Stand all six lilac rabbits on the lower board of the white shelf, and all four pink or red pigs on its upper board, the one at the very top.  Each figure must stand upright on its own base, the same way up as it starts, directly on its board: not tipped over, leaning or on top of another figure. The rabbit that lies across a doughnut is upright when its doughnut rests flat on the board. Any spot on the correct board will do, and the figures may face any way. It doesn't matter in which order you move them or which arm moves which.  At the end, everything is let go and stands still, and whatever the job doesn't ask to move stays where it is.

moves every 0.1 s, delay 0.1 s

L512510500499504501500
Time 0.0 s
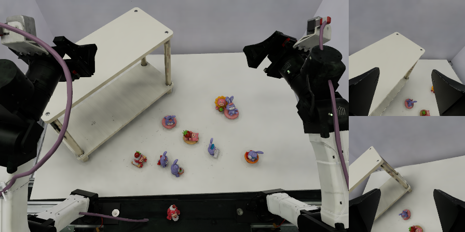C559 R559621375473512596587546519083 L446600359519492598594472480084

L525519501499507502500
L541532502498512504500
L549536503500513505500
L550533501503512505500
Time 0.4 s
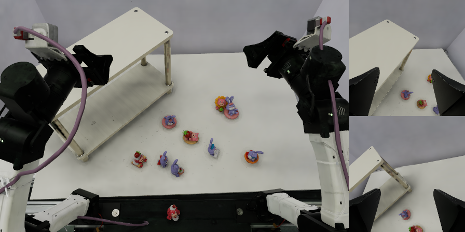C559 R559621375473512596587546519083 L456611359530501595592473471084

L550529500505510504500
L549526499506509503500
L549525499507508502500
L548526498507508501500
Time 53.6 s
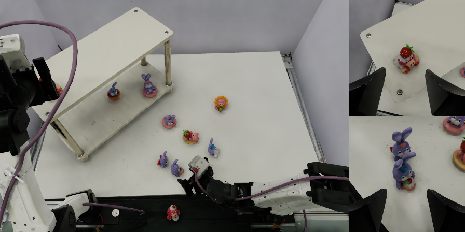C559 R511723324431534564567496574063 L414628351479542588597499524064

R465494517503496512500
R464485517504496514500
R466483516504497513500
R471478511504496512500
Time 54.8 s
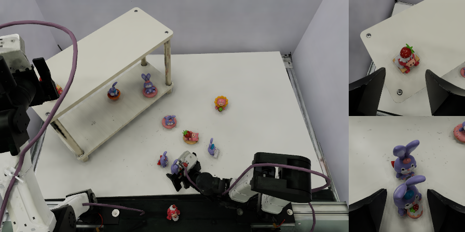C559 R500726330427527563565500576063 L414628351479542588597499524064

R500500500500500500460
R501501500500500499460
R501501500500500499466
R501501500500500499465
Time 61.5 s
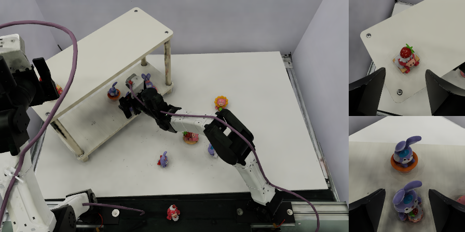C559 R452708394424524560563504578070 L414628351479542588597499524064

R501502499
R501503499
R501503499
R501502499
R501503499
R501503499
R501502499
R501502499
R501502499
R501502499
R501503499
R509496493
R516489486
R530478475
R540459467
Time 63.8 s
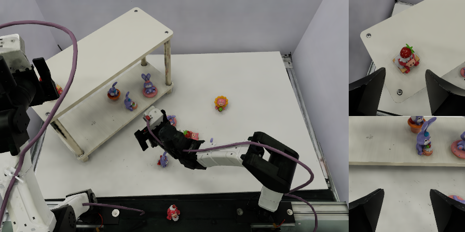C559 R474704358432525569570497571072 L414628351479542588597499524064

R531488458506516510500
R532492462505514509500
R533497464504513508500
R534499464503512507500
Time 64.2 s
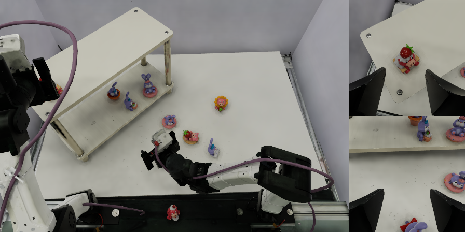C559 R482703342437518576576496564072 L414628351479542588597499524064

R535499464503511507500
R536500465503510507500
R537506468502510507500
R537511471501511506500
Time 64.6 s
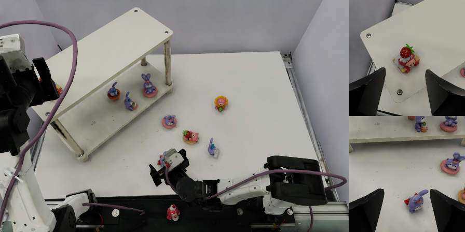C559 R490704329440513579579495561072 L414628351479542588597499524064

R531515480500511506500
R525517489500512506500
R518512498500510505500
R513511501500508503500
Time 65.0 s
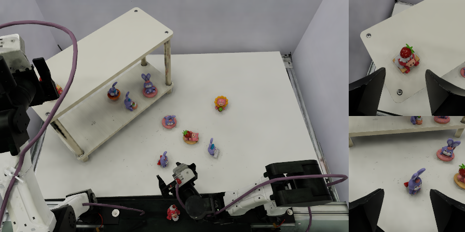C559 R496708322444510582583497556072 L414628351479542588597499524064

R511507501499505502500
R508505500499504502500
R508507499
R508507499
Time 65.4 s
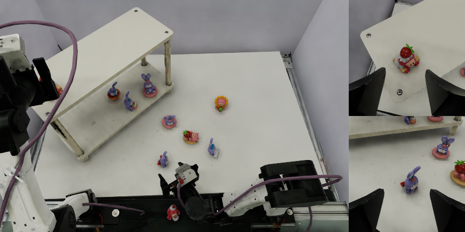C559 R498708323448509585585500552072 L414628351479542588597499524064

R507507499
R504505499
R502503500
R500502500
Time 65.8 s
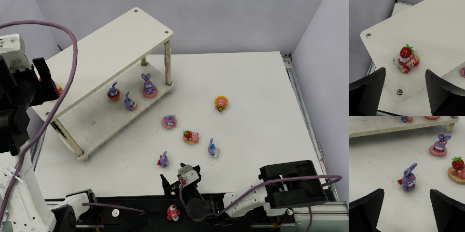C559 R499710323449509586586500551072 L414628351479542588597499524064

hold
hold
hold
hold
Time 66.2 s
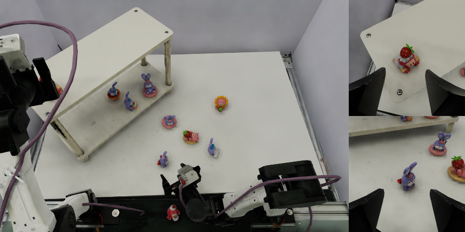C559 R500710323450509586586500551072 L414628351479542588597499524064

hold
R494508508
R489516517
R483524526500498500500
R478524532500497501500
R475515528501495504500
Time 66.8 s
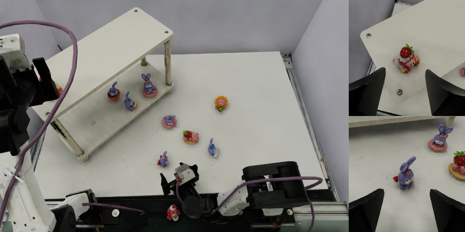C559 R499718327452512587587496549072 L414628351479542588597499524064

R470511525501494506500
R465507526501494508500
R465505526501495508500
R469504525502496507500
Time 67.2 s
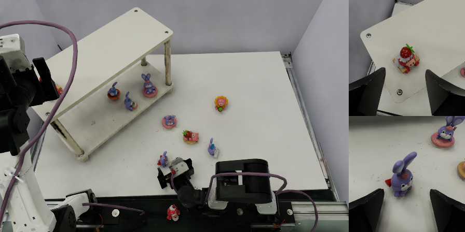C559 R495728336451514586587496550072 L414628351479542588597499524064

R474500518502496507500
R477497514502496506500
R482494510502496505500
R487493507502497503500
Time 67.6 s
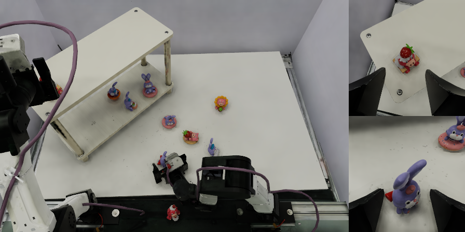C559 R490731341450511586586499551072 L414628351479542588597499524064

R490493505502497502500
R490493504502498501500
R491493504
R491493505
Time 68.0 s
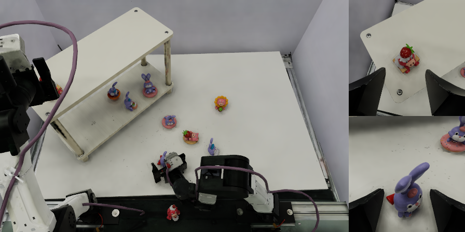C559 R489731341448511585586500552072 L414628351479542588597499524064

R492494504
R495496504
R498498501500499501460
R499499500500499501460
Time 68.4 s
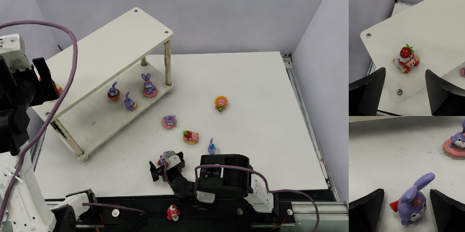C559 R487730342448509585585499553067 L414628351479542588597499524064

R500499500500500501460
R500499500500500501460
R501499500500500500460
R501499500500500500460
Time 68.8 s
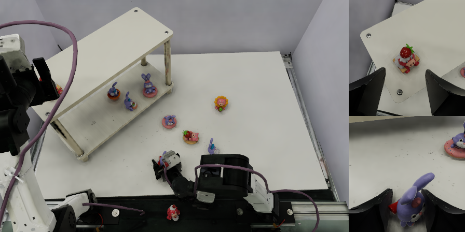C559 R486730342447509584585500553045 L414628351479542588597499524064

R501490500
R502479499
R502461499
R503445498
R505443498
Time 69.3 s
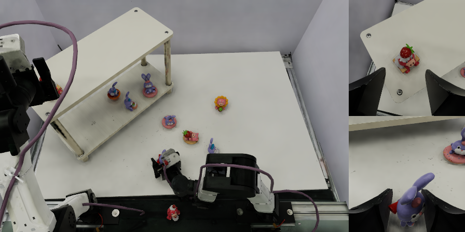C559 R485723342447507584584502553045 L414628351479542588597499524064

R507451498499501495490
R507478498498501492490
R504497498498501491490
R504507499498501492490
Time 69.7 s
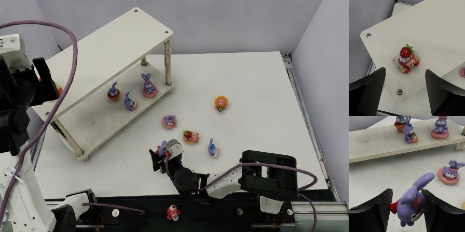C559 R486705342446505584584505554045 L414628351479542588597499524064

R503509499499501494490
R502504499499500496490
hold
hold
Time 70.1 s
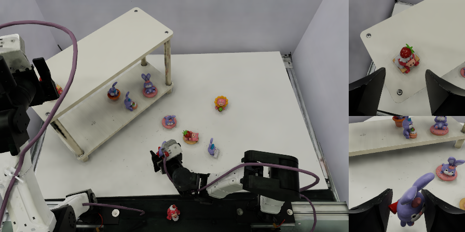C559 R487708342447509584585500553045 L414628351479542588597499524064

R500497499
R500495500
R499493500
R498493500500500503490
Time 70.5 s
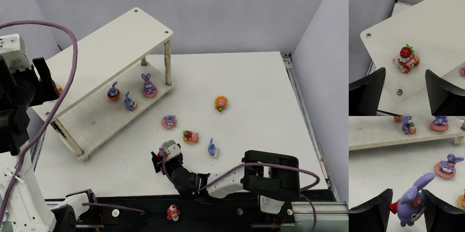C559 R487709342447511584584498553045 L414628351479542588597499524064

R499495500
R499498500
hold
R485498505500498501490
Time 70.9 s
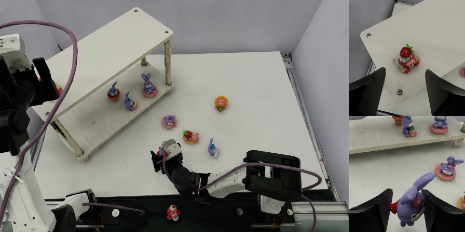C559 R487707342447510584585499553045 L414628351479542588597499524064

R471496511500496501490
R451494520500492500490
R441502526499489497490
R436509528499487493490
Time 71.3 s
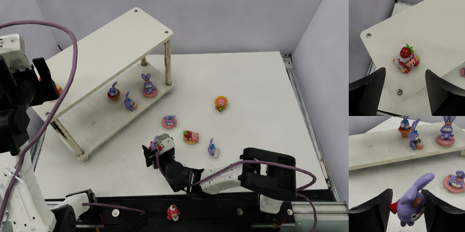C559 R477701346445505583584504555045 L414628351479542588597499524064

R435513527499484492490
R434515528499482491490
R435517529499481491490
R436519532499480491490
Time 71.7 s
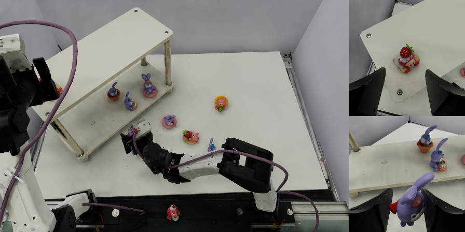C559 R455698358435505576576505565045 L414628351479542588597499524064

R438521533500479492490
R441523533500477492490
R444524533500476492490
R448527529499476492490
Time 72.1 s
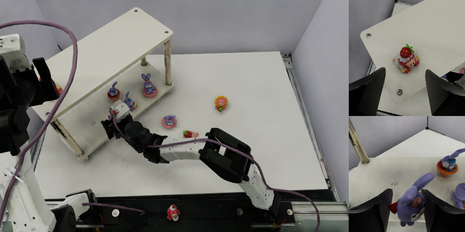C559 R438697369425505566566503575045 L414628351479542588597499524064

R452530524499477492490
R456533517499482492490
R459536513499487492490
R464536510498492492490
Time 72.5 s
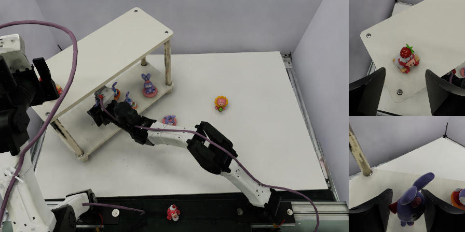C559 R423698379415505553553502585045 L414628351479542588597499524064

R468534510498494493490
R475536509498496493490
R479538508499497493490
R486541506498498493490
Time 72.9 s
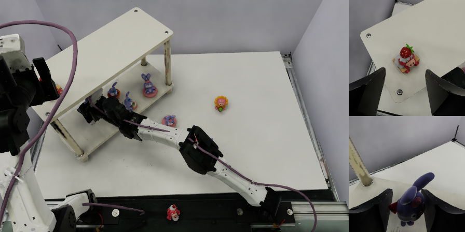C559 R413700383413505550550502587045 L414628351479542588597499524064

R491543503498498493490
R496541500498498493490
R498534499499498494490
R498526499500498496490
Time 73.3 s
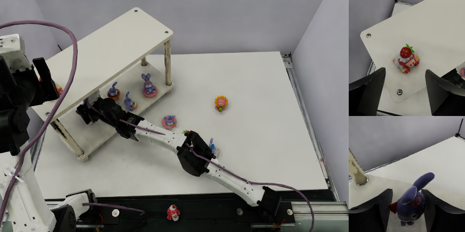C559 R410706384413509549550501587045 L414628351479542588597499524064

R498521499500498497490
R498519499501498498490
R498520499500498498490
R498520499500498498490
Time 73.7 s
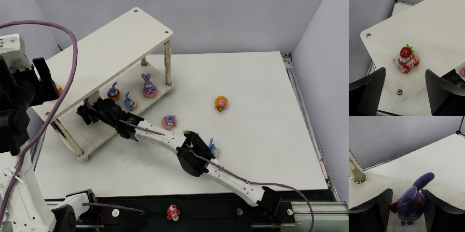C559 R410707385414510549550501587045 L414628351479542588597499524064

R498520499500498497490
R498520499500498498490
R498519499500498498490
R499519499500498497490
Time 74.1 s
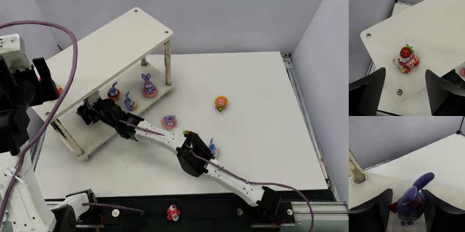C559 R410708385413510549549501587045 L414628351479542588597499524064

R499514499
R500506500
R500496501
R500493501
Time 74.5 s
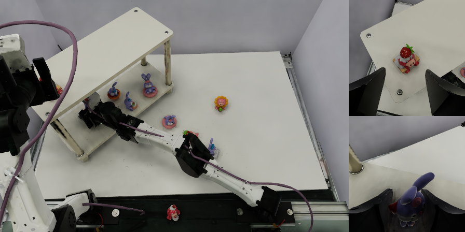C559 R409714384413513548548500588045 L414628351479542588597499524064

R500493501
R500494501
R501497501
hold
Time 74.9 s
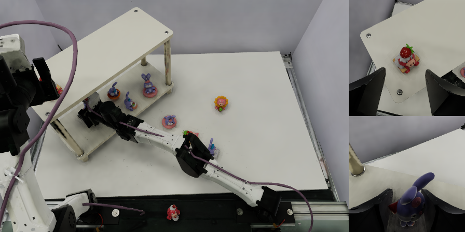C559 R409713384413512547548500588045 L414628351479542588597499524064

hold
hold
R501500501500500500535
R501500501500500500535
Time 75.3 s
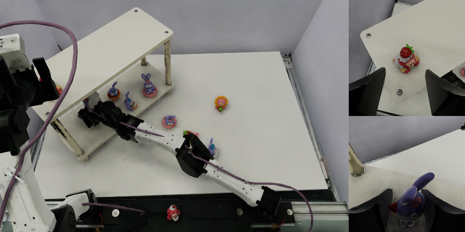C559 R409713384413511547548500588045 L414628351479542588597499524064

R501501501500500500533
hold
hold
R500496501
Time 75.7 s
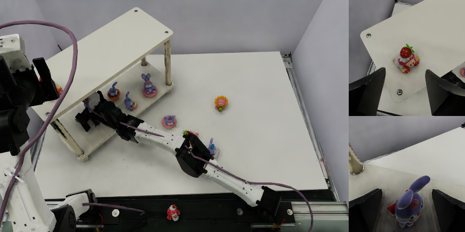C559 R409714384413513547548500588079 L414628351479542588597499524064

R499493500
R499492500
R499492500
R499493500
R499493500
R499493500
R499494500
R499494500
R499494500
R499496500
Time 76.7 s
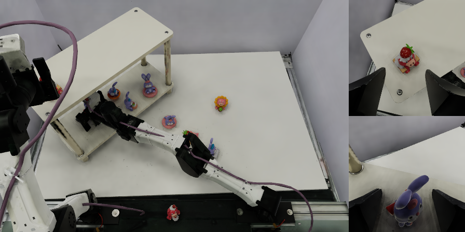C559 R409714384413512547548500588079 L414628351479542588597499524064

hold
R500503499
R500507499
R501508499
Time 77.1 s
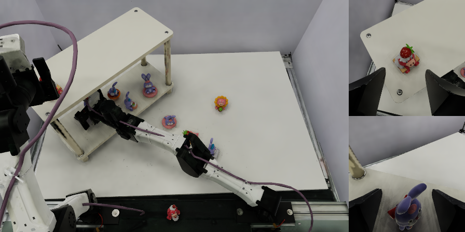C559 R409711384413510547548500588079 L414628351479542588597499524064

R501508499
R505505497
R509502494
R516492491
R520471488
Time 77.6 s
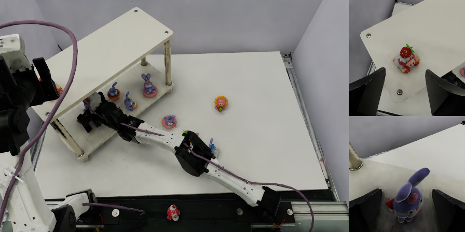C559 R411716383413514547548500588079 L414628351479542588597499524064

R526464485501500503500
R529455483502500505500
R530457480503499505500
R529462477504498504500
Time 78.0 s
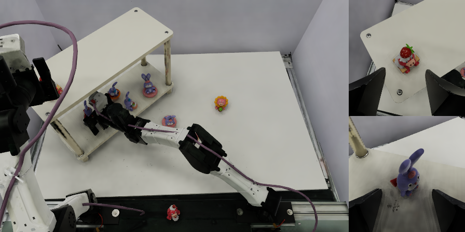C559 R420712379414518547548500588079 L414628351479542588597499524064

R533474474503495500500
R538487471502493496500
R549494473500491493487
R558493478500490492487
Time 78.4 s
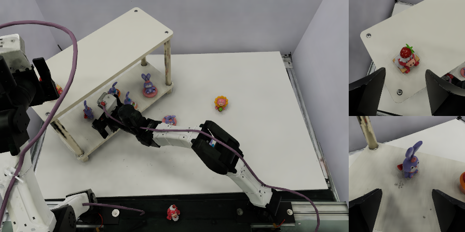C559 R432706371412520544544498590077 L414628351479542588597499524064

R566491487500489492490
R571490494499489491500
R573495495498488490500
R574503493496487488500
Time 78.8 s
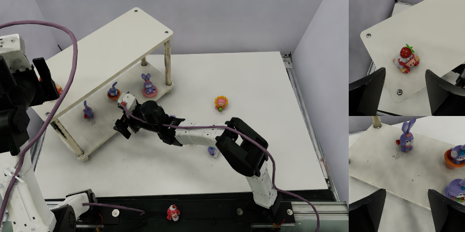C559 R452702368411526537537495593066 L414628351479542588597499524064

R574511490495487488500
R575516489494486487500
R575519487493486488500
R575518486493486489500
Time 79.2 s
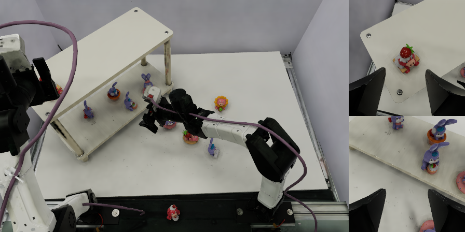C559 R475699371411534530529493595066 L414628351479542588597499524064

R575518483492487490500
R575519480492487491500
R575519476491487492500
R575520473491488494500
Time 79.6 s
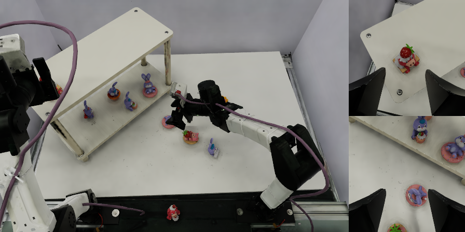C559 R499698373412540524523493597066 L414628351479542588597499524064

R574521468490489496500
R572521464489489497500
R569521458489490500500
R566520453489491502500
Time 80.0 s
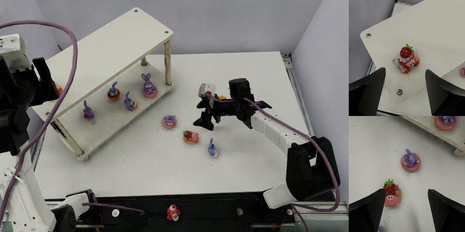C559 R524700371413544521520493598066 L414628351479542588597499524064

R559521446490493504500
R551519443490494507500
R538519442491495509500
R530519442492496512500
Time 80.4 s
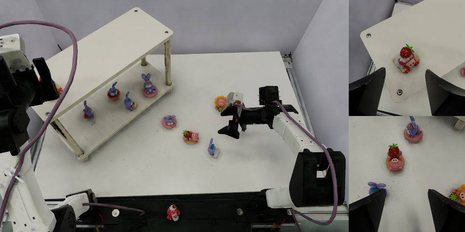C559 R546703364413545521520493598066 L414628351479542588597499524064

R517521445493495514500
R507521448494495516500
R495518458495494517500
R488517465495494518500
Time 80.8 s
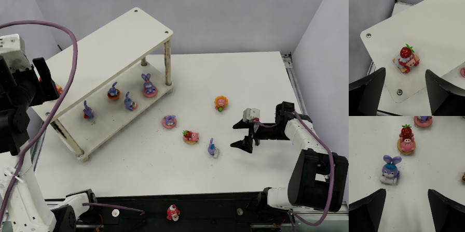C559 R555710353410539521519493598066 L414628351479542588597499524064

R487510475494495515500
R488503481494497513500
R491497485493499510500
R492496486491501509500
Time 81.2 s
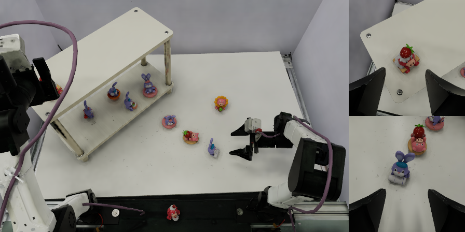C559 R554714349407533516514490599066 L414628351479542588597499524064

R492497486489501509500
R492498486488502509500
R493499486489501508500
R495500488490501506500
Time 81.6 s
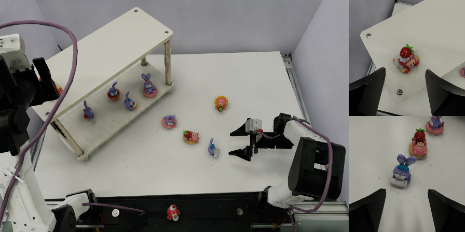C559 R553713348406529516514493599066 L414628351479542588597499524064

R497499493493501503500
R499499496496500501500
R500500498
hold
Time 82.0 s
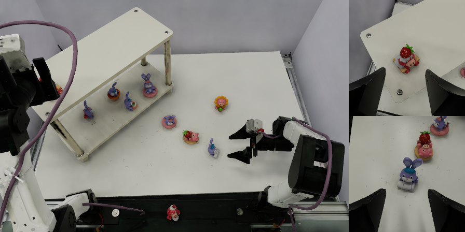C559 R552713346405526514515500599066 L414628351479542588597499524064

hold
hold
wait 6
R491509504502502499500
R481517506502504500500
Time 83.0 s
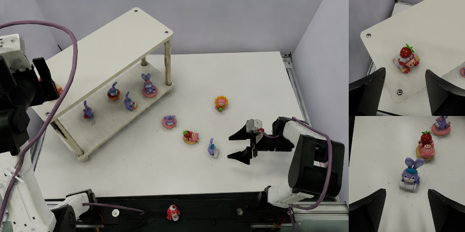C559 R552713346405526514515501599066 L414628351479542588597499524064

R470525507502505500500
R464526512503505501500
R468521521504505501500
R470521523504505501500
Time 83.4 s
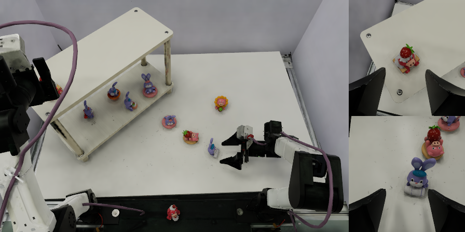C559 R545721343405527515517503599066 L414628351479542588597499524064

R473516521504504500500
R478512520505504500500
R486503519506505500500
R494496517507505500500
